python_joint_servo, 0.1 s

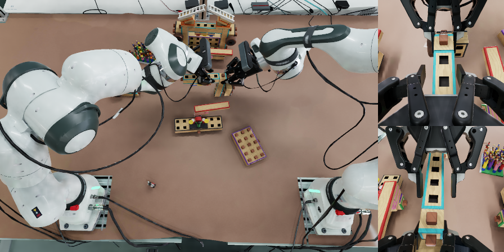R joints -13 30 48 -122 55 153 -116, 485 -85 147, -6 75 -66, 100 8 0, 32. L joints -52 27 8 -108 -68 151 97, 486 -29 168, 6 -63 -77, -100 -7 -1, 51. Camera -49 58 1044, 33 1 -95, 1 -100 -1
right.servo_j([-0.228, 0.519, 0.843, -2.127, 0.953, 2.676, -2.016])
right.gripper.move(0.032)
left.servo_j([-0.899, 0.477, 0.134, -1.878, -1.186, 2.634, 1.685])
left.gripper.move(0.051)

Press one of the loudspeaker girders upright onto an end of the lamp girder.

right.servo_j([-0.236, 0.504, 0.829, -2.138, 0.939, 2.662, -2.005])
right.gripper.move(0.000)
left.servo_j([-0.906, 0.467, 0.134, -1.881, -1.187, 2.629, 1.662])
